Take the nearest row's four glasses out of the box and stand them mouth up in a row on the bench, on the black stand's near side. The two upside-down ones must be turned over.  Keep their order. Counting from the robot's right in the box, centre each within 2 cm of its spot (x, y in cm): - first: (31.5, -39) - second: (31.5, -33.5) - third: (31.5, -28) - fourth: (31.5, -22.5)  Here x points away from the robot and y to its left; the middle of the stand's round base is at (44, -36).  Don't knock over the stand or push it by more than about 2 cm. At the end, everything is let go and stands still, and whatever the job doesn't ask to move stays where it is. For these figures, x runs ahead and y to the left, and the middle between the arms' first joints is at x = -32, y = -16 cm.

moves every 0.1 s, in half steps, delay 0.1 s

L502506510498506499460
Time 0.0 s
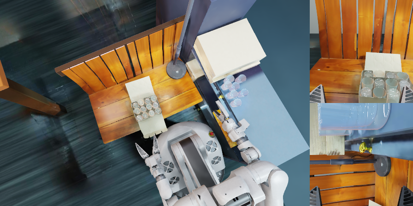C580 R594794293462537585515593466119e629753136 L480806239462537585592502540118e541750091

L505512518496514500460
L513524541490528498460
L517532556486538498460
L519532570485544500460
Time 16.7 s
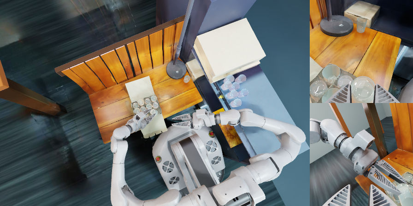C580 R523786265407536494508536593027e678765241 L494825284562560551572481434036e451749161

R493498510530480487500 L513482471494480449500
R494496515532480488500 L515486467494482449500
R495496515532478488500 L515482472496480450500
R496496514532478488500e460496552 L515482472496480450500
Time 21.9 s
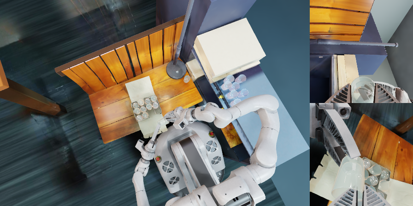C580 R512797272439579497443458571007e639750282 L503800263534468588483405472035e480774124

R500500500500498500495
R498500499500500500495
R500500500500500500506
hold
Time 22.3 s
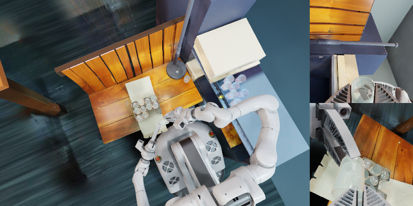C580 R512797272439579497443458570007e639750282 L503800263534468588483405472035e480774124

hold
hold
L500500500500500500521
L500500500500500500521
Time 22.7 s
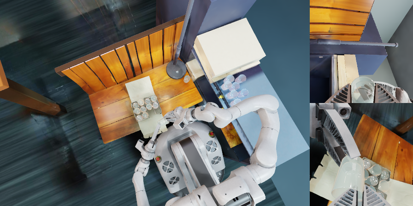C580 R512797272439579497443458570007e639750282 L503800263534468588483405472042e480774124

L500500500500500500513
hold
hold
hold
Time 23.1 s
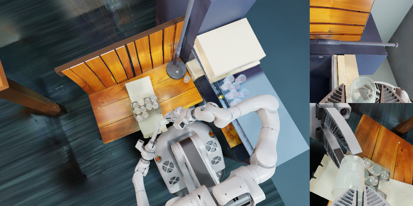C580 R512797272439579497443458570007e639750282 L503800263534468588483405472054e480774124

hold
L496504489
L492508479
R506510516505496493500 L482520470499502508500
R512520532511494490500 L477530468497506516500
R523532567522488479500 L472538485497510531500
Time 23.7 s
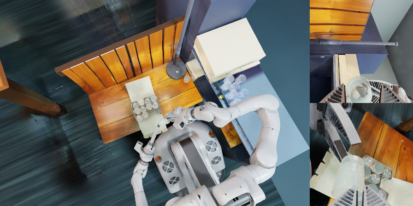C580 R513800274442582498439458567007e639747283 L500803258537470588488405473054e477772125

R532546591531482470500 L472540505496514544500
R532544610536480468500 L465534520497516551500
R533546613539478467500 L464534528498516554500
R536548612540478465500 L463534530500518555500
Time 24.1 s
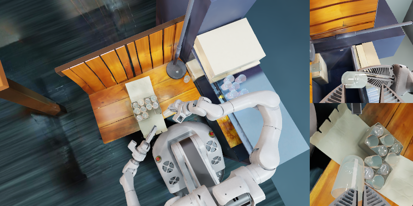C580 R523813295463592512421462548007e635738286 L496812260554489584517404476054e468766131

R534548611538476464500 L465536530500518555500
R532550610538476464500e452446516 L461532533500516555500e463468538
R533554609538478464500e446448513 L461532533497516556500
R525542616541476466500 L462534531497518556495
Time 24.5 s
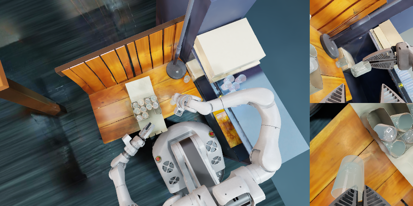C580 R533827317486593533406477526007e627731288 L489821265564514576549417474054e461759139

R527548612540476465500 L465532530500520555495
R533556604536478463500 L461530533502518555492
R532558601535478465500e432498496 L460530535503518554492
R525564581527482473500e438508492 L464532532503520554492
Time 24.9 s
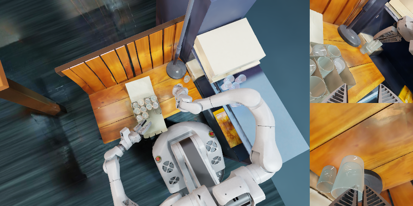C580 R543839340503583556400499507007e616730289 L483831270563540566573440467043e455753146

R510554566521484481500 L462530536503520554492
R505558537511490490500 L462528536502520555492
R508566512502498495500 L462528538503520554492
R505554502 L466528533500518550492e493498532
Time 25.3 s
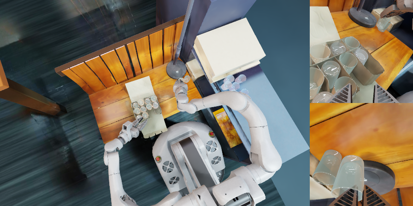C580 R545849351506577564400507501007e609735287 L476840275552563557585470456031e452750153

R503546497 L466524533501518548492
R501530498 L482516525501514533492
R501518498 L487506520501508522492
R499510497e494496499 L491502511501504512493
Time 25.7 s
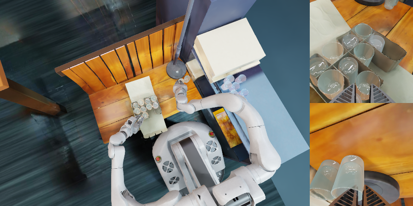C580 R546855351506577564400507501007e608739286 L471846279539576552585492448018e451749158

R499506497e496494500 L498498505
R496498500
R497496503
R497496501
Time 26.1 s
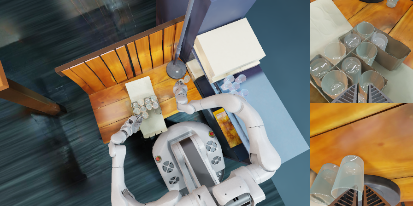C580 R546856351506577564400508500007e607739286 L471845280538576553585494447015e451749158

R497498501
R497498501
hold
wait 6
R498500499500500500521
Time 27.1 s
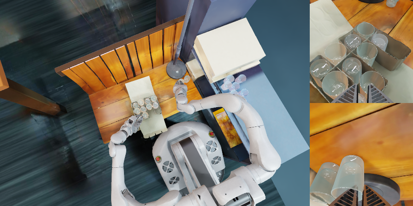C580 R546856351506577564400508501007e607739286 L471845280538576553585494447015e451749158

R498500499500500500521
R500500500500500500513
hold
hold
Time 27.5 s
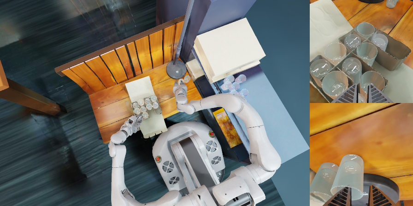C580 R545856351506577564400508500027e607739286 L471845280538576553585494447015e451749159

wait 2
R501492498 L505504504
R499484497 L507510510
R501464492 L509518515
R503448488 L510522517
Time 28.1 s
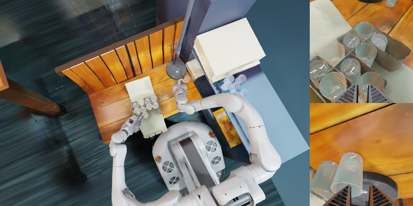C580 R545853350506577564400508500027e609735287 L473848281539576552584494447015e451751160

R509428480499494502500 L509520519
R519416471501490503500 L505516518
R539404467502486501500e552392512 L503514517
R546398459502480501500e562378503 L504514515
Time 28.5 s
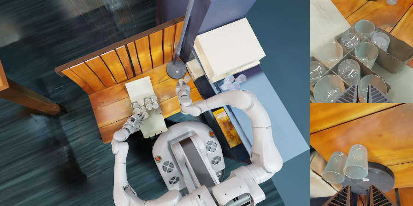C580 R550839343502577563401508493027e616721289 L474852284539576552584494447015e452754163

R543394462502478501500 L503510512
R540400463502480501500 L502506510
R529426474502484501500 L499502506
R518448484501488503500
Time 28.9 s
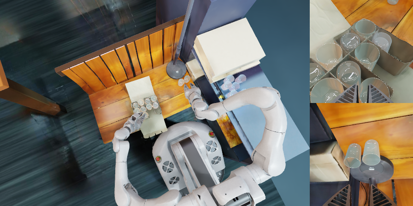C580 R558822335493577564402508480027e628703288 L475853286539576552584494447015e453756164

R510474493 L497500501500498500495
R501490498 L499500502500498500495
Re494494499 L500500500500500500495
L501500498500500500495
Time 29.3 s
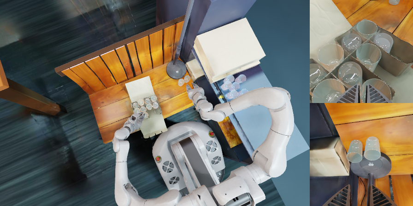C580 R559818334490577563403506478027e632698286 L475853286538576553585494447007e453756164

L501500498500500500495
L503500499500500500495
L503500499500500500495
L501500498500500500495
L501490498500500500506
L500480500
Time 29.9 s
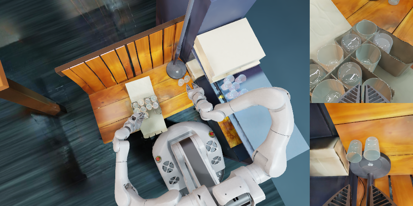C580 R559818334491577563403507477027e632698286 L475852286538576553585495447005e453755164

L501458498498498499500
L502438496
L501424498501496498500
L502422496499494497500
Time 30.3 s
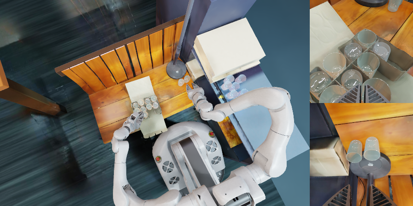C580 R559818334491577563403507477027e632698286 L474841287537575554585495448005e451751162

L504444491
L503460493
L502476496
L503490499e502506496
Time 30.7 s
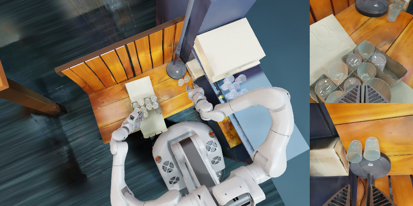C580 R559818334491577563403507477027e632698286 L474832286536576554586495450005e450748161

L505498498e503508497
L506504496
L505504493
L505504493
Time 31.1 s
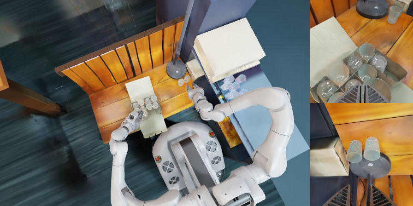C580 R559818334491577563403507477027e632698286 L474831287537576554586494450005e450748161

L504504495
L502502495
L502502495
L502502495
L503502497
L503502497
L503500497
hold
L503500497
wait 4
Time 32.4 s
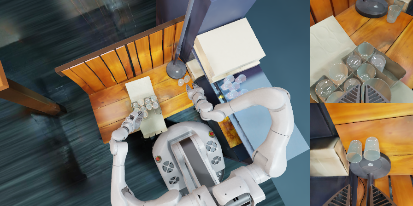C580 R559818334491577563403507477027e632698286 L474832286537576554586494450005e451749162

L514502513
L527502527
L552496560
L569492585503498503500
L586486603
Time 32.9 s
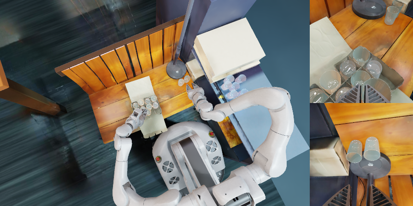C580 R559818334491577563403507477027e632698286 L484834295537577553587493451005e452754171

L589484609
L589486611
L589488609
L590502608
